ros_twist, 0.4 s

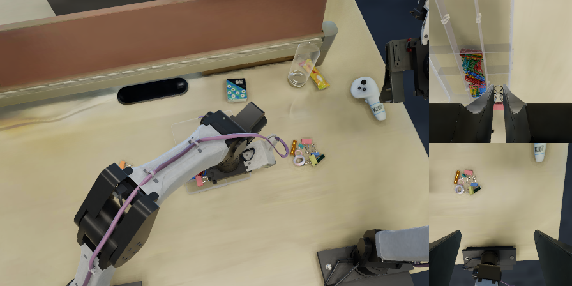R 272 -359 317, 44 -1 -90, -3 -100 0, 87. L 247 4 51, -1 -8 -100, -100 -9 2, 10. Camera 3 43 868, 38 -6 -92, -16 -99 0

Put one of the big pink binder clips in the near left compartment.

right_twist: {linear: {x: 0.000, y: 0.000, z: 0.000}, angular: {x: 0.00, y: 0.00, z: 0.00}}
right_gripper: {position: 0.087}
left_twist: {linear: {x: -0.001, y: 0.001, z: 0.001}, angular: {x: 0.00, y: 0.01, z: 0.01}}
left_gripper: {position: 0.000}
